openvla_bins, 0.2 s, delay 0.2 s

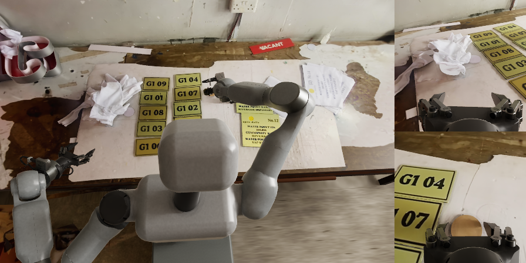R 80 -237 1333, -17 -15 97, 96 -24 13, 69. L -503 67 1039, 25 -44 86, 94 31 -12, 89. Camera 1092, 1 -46 -89

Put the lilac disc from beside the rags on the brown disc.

126 139 93 128 128 128 198 128 128 128 128 128 128 255
